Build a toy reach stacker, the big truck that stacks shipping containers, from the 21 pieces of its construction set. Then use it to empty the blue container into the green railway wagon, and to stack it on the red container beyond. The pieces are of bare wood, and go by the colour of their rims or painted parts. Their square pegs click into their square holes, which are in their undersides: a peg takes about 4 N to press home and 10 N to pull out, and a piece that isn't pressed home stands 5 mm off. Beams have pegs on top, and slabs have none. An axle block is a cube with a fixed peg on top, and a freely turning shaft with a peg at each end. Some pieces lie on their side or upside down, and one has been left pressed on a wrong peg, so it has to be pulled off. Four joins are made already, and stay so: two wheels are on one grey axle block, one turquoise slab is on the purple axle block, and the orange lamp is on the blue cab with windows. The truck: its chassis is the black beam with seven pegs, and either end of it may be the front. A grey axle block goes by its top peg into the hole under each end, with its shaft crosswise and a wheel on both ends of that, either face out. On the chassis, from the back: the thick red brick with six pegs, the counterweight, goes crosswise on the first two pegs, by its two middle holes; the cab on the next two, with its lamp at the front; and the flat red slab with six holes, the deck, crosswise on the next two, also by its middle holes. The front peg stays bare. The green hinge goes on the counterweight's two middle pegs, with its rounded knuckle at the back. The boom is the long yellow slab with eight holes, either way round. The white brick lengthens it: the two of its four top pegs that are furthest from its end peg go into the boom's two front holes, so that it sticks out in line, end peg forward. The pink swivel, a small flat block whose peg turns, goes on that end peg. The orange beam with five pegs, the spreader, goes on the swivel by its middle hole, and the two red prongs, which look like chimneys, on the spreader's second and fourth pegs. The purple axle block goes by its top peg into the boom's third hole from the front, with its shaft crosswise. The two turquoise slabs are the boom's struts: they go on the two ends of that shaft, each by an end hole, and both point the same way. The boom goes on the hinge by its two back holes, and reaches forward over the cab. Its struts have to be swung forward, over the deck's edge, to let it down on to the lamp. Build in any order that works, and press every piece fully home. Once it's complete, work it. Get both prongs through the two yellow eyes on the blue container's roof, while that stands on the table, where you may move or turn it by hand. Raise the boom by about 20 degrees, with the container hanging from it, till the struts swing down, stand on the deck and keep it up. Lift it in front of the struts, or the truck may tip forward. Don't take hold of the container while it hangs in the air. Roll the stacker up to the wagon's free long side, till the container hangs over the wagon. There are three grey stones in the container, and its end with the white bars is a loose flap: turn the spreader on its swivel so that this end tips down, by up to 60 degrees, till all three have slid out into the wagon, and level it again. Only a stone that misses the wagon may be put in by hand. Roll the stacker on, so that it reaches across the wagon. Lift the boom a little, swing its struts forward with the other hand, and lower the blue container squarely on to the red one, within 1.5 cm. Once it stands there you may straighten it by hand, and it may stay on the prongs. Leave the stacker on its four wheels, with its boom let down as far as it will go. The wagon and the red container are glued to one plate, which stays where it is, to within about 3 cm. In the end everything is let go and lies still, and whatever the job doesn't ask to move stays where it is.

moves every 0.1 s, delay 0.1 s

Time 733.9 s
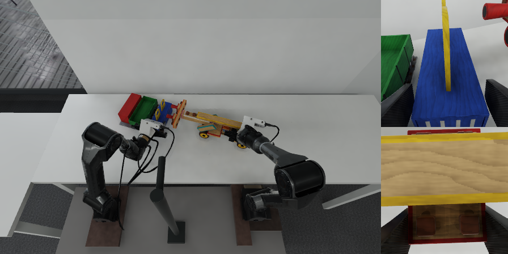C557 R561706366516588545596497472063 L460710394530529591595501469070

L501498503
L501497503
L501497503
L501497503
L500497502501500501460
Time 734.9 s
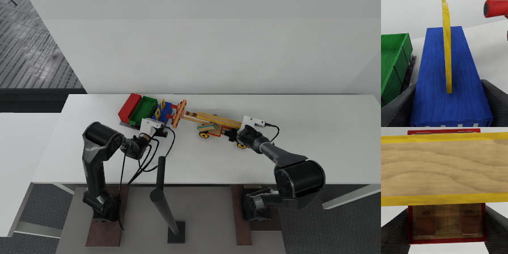C557 R561706366516588545596497472063 L461711394530530591595502469056

L500497501
L506495498
L511493495501498499490
L515494494
L516495495
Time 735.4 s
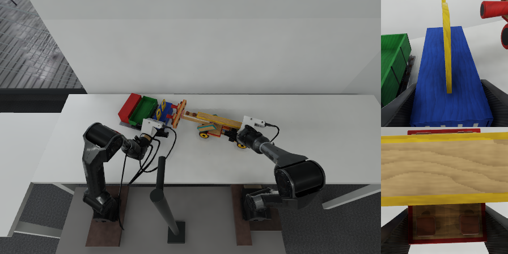C557 R561706366516588545596497472063 L463710393528530591595502470056

L514496497
L509497498
L508498498
L508499498
L510499498
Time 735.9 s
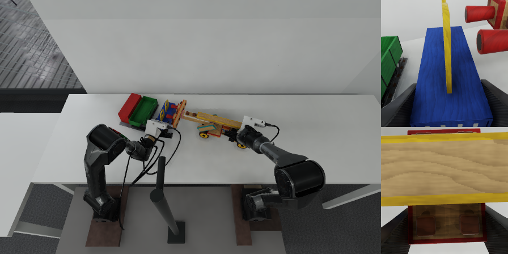C557 R561706366516588545596497472063 L467710392527529592596502471056

L510499498
L510500497
L507501498
L504502499
L503502499
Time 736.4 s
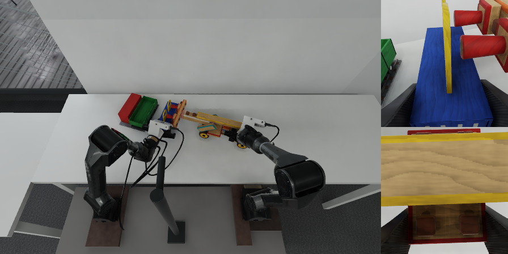C557 R561706366516588545596497472063 L470709391527528592596502471056

L502502499
L502502499
L502502500
L502501500
hold
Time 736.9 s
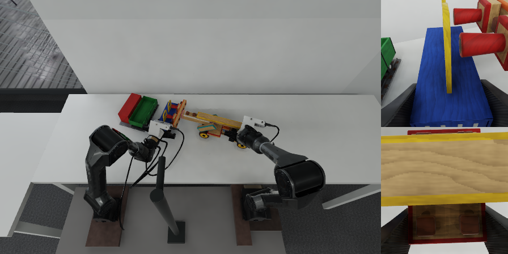C557 R561706366516588545596497472063 L470710391527529592596502471056

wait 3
L501500500
L502502499500501499490
L504503498
L506503498499500499490
L509502497
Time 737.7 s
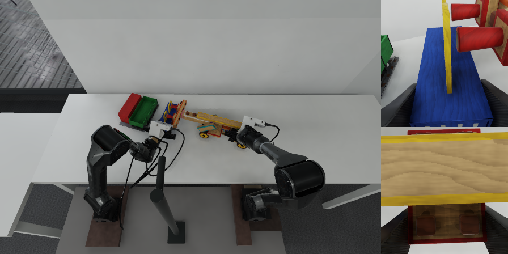C557 R561706366516588545596497472063 L471711390528529591595502470056

L510501497
L509501497
L507501497
L506501497
L506502497
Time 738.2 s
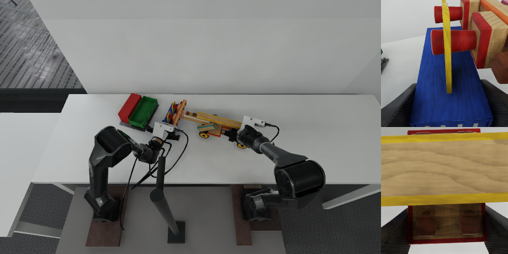C557 R561706366516588545596497472063 L475710389528528592595501470056

L506503497
L507503497
L505503498
L502503498
L500503499
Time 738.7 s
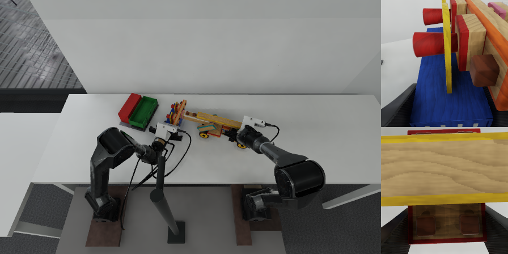C557 R561706366516588545596497472063 L478710389528528592596501470056

L499503499
L499503499
L499503499
L500502499
hold
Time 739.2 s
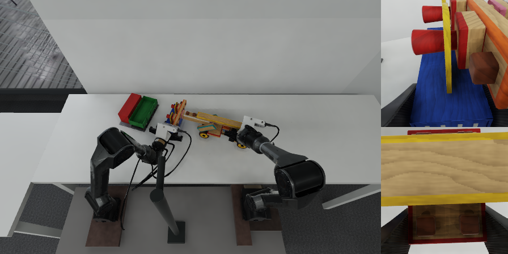C557 R561706366516588545596497472063 L478711388528529592596501471056

hold
hold
hold
L500500500500500500521
L500500500500500500521
L500500500500500500516
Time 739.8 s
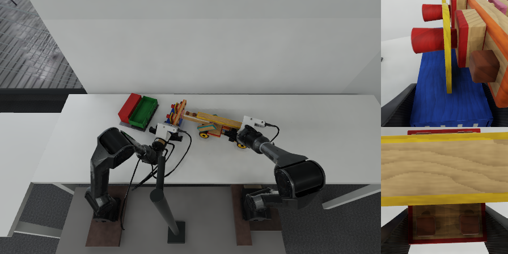C557 R561706366516588545596497472063 L478711389528529592596501471075

hold
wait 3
L497499492
L495497485
L491494473
L487491465
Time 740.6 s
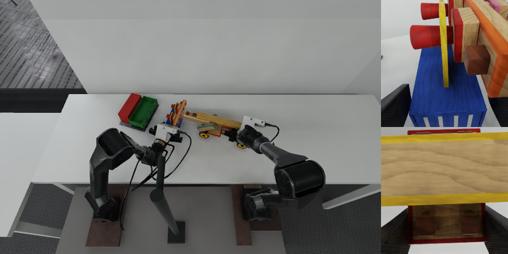C557 R561706366516588545596497472063 L477710384528530591595501470076

L493483461499502498500
L500478460497504497500
L517485468493509494492
L530498476489512493492
L524507485490510495500
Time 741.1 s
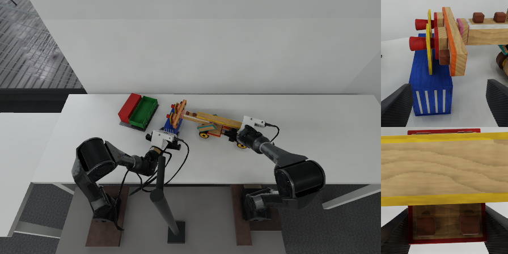C557 R561706366516588545596497472063 L480702371536531588593492464068

L530508487489512494494
L537507487489514493494
L530506489491512495500
L531506487489512496492
L534508485487514497492
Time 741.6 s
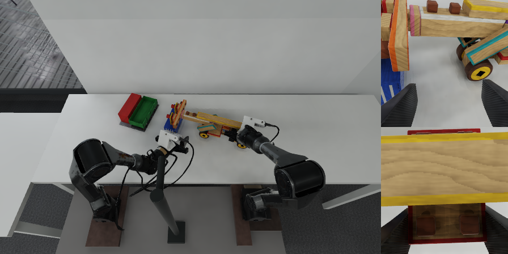C557 R561706366516588545596497472063 L493703366553537576585479452059

L526507488489511498500
L526508486488512500491
L528509483486513501491
L529509482483514505484
L526510482482514509488
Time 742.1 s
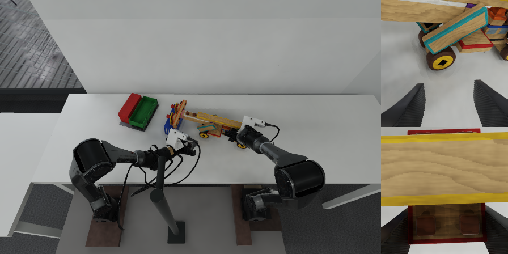C557 R561706366516588545596497472063 L507704359566548557574467442040

L513510493485508515482
L502508503489503520487
L488501519495495521494
L479496529499490521500
L480498525501490515500
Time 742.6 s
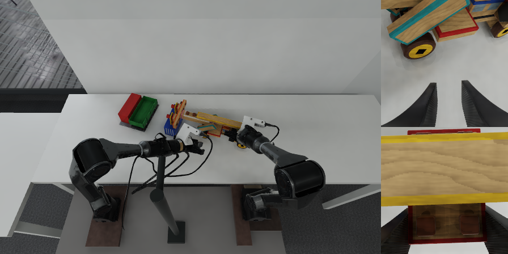C557 R561706366516588545596497472063 L510704360557568546577475442023

L484500516501492509500
L481494522505489509500
L475485533508485511500
L470475543512481512500
L466470546514479511500
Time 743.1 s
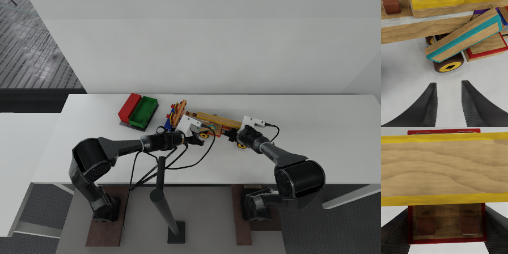C557 R561706366516588545596497472063 L506698370545568558586487450023

L464465546516478509500
L462461546517477508500
L468472533512482507500
L473484521508487506500
L477494513504490506500
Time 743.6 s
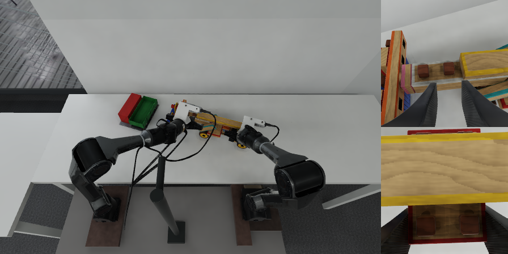C557 R561706366516588545596497472063 L501687382531560574593496464023

L478497511504491506500
L479497510504492506500
L480497510503492506500
L481498508503493506500
L485498507502495505500
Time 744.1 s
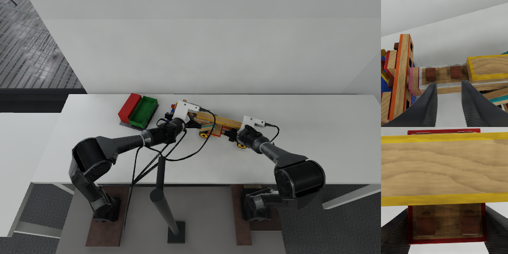C557 R561706366516588545596497472063 L499686383527559576595498467023

L489499504502496503500
L494499502
L497500501
hold
hold
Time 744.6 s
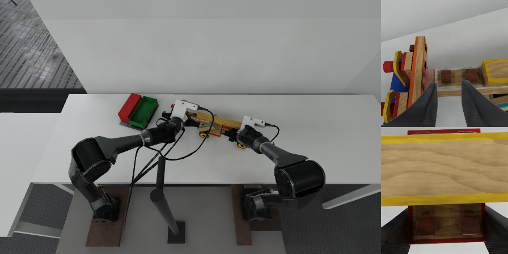C557 R561706366516588545596497472063 L496686385523558578596501470023

hold
hold
hold
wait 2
L502506507
L504510513
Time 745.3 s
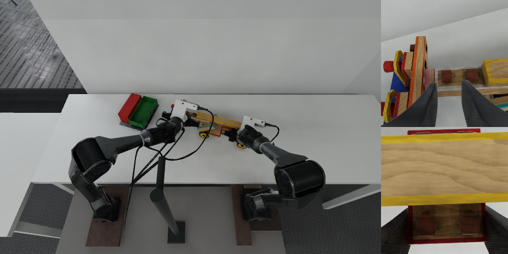C557 R561706366516588545596497472063 L496686385523558578596501471023

L505512516
L505511515
L507508513
L507506512
L507505511
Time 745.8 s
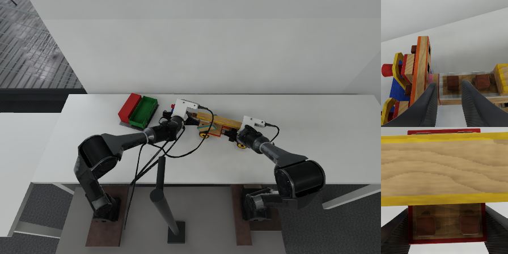C557 R561706366516588545596497472063 L496690390521559578596503472023

L506505510
L506504509
L506503509
L506503509
L505501507
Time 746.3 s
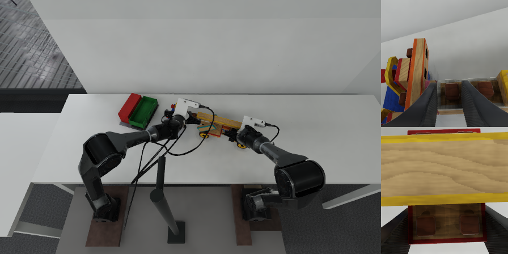C557 R561706366516588545596497472063 L497692392521559578596503472023

L504500505
L503501503500501498492
L503501503500501498492
L502501502500500499488
L501501502500500499490
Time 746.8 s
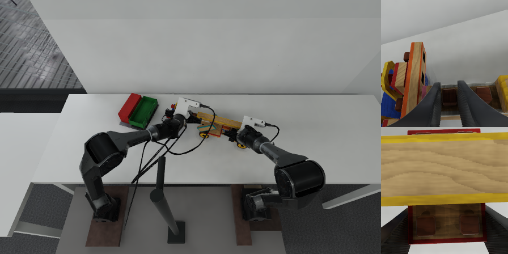C557 R561706366516588545596497471063 L498692393523558578596502471013

L501501501500500499491
L501501501500500499495
L501501501500500500495
L501501500500500500495
hold
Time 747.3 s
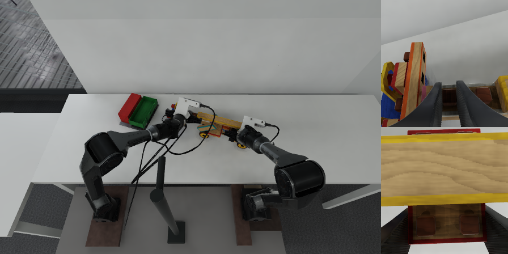C557 R561706366516588545596497471063 L498692393523558579596502471013

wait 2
L501496500
L501491500501501500490
L502484500502501502490
L502476500503501503490
L503469499504501506490
L503465498505501508490
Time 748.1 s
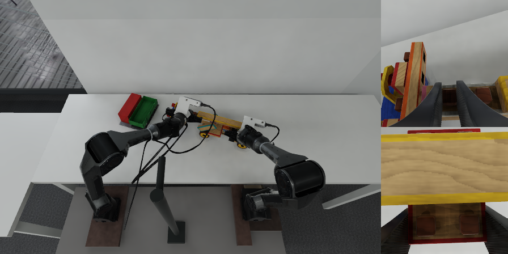C557 R561706366516588545596498470063 L499690394522558578595505470013

L503460497506500509490
L504457496506500510490
L504456496507501510490
L505456495506501510490
L505459495506501510490
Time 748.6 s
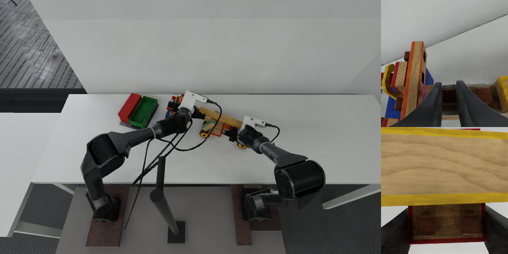C557 R561706366516588545595498470063 L500679394513557581594520471013

L505459496506500510490
L504463496506501508490
L504466496505501507490
L503471497505501505490
L503474497505501504490
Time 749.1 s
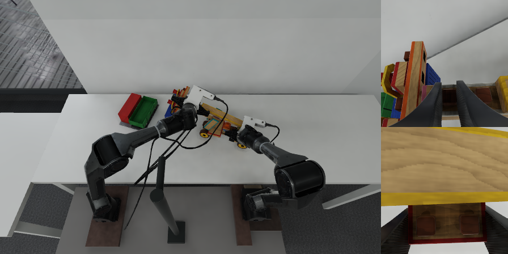C557 R561706366516588545596497471063 L502670393506556583591531472013

L501478498504502503490
L500481498504502501490
L500483499504502501490
L500483499504502500490
L500483499504502500490
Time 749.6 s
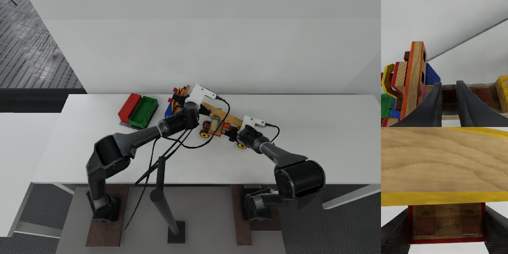C557 R561706366516588545596497471063 L503669392505555583590533473013

L500483499504502500490
L500484499504502500490
L500485499504502500490
L500487499503501500490
L500490499
L501491500
L501492501
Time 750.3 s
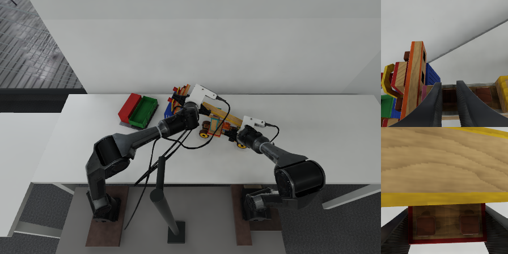C557 R561706366516588545596497472063 L502668392504554584590534473013

L501493501
L501494501
L501495501
L501496501
L500497502
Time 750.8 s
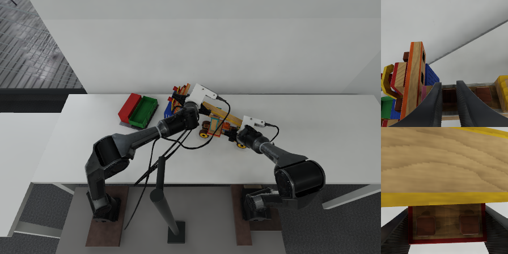C557 R561706366516588545596498472063 L503667392505554584589535472013

L500498501
L500498501
L500498501
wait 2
L499500501500500498490
L497501502500500497490
L496504503500500496490
L495508503499499495490
L495508503499498496490
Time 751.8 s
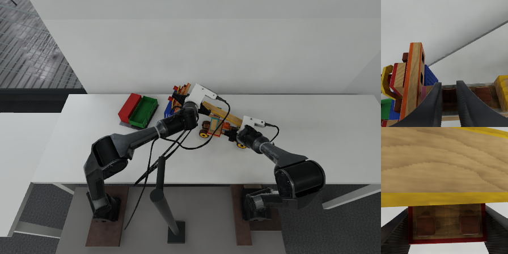C557 R561706366516588545596498471063 L503667392508553584590533471013

L495509502498498497490
L495510502498498497490
L495511502498498497490
L495512502497498498490
L496513502497497499490
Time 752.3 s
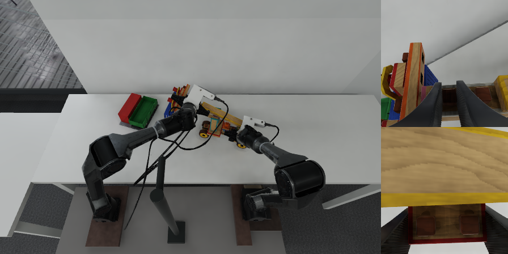C557 R561706366516588545596498471063 L502668392509553584590531470013

L496511501497497499490
L496511501497497499490
L496511501497497499490
L496511501497497499490
L496511501497497499490
L496511501497497499490
L496510501497498499490
L496509501498498500490
L497507501
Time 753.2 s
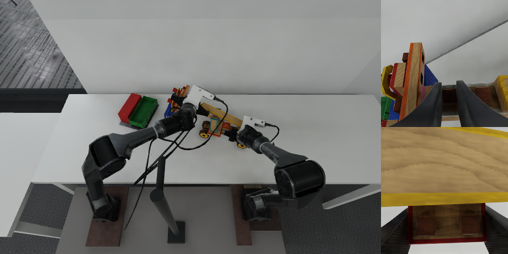C557 R561706366516588545596497471063 L502669392510554584591530470013

L497506501
L497505500
L497504500
L497504501
L497503501
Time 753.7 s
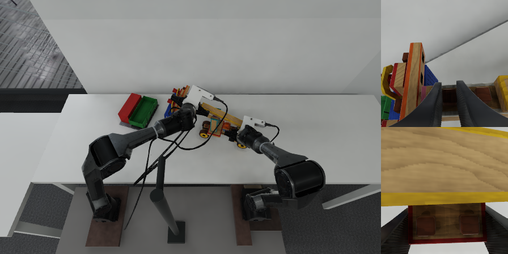C557 R561706366516588545596497471063 L502670392509554584591529471013

L498503500
L498503500
L498502500
L498502500
L499502500
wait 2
L499501500500500501514
L500501500500500500507
hold
L503501498
L502501499
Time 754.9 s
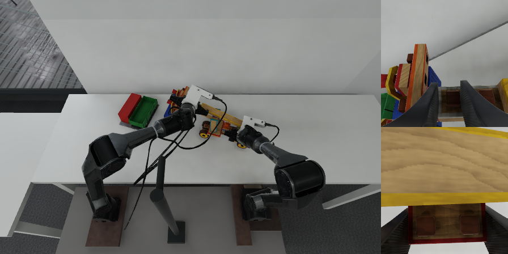C557 R561706366516588545596497472063 L501670393508554584592528473020

L502501499
L502501499
L501496492
L501492485
L499490482
L499490481
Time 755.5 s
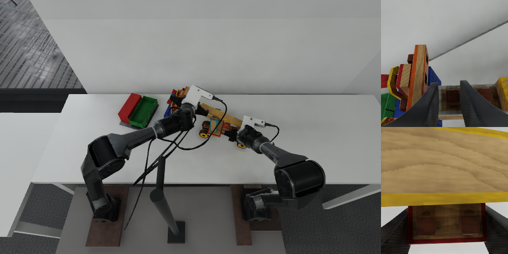C557 R561706366516588545596497472063 L500667391508554584592529473020

L500494484
L503500486
L504502487
L504503487
L504503487
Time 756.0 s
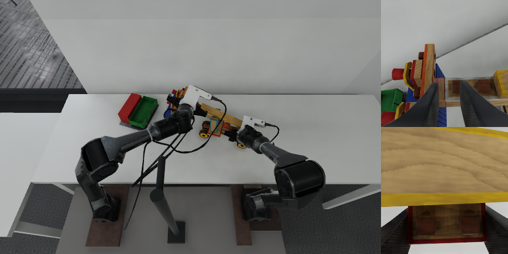C557 R561706366516588545596497472063 L499663386508553585592529474020

L504503488
L505505490
L505506493
L505507495
L505508495
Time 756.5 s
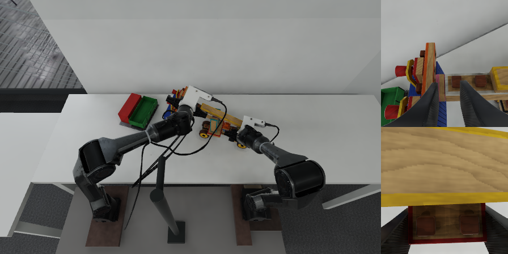C557 R561706366516588545596497472063 L499662384508553585592529473020

L505508495
L505508495
L504507496
L503505498
L502504499
L502503500
L502502500
L502502500
L502502500
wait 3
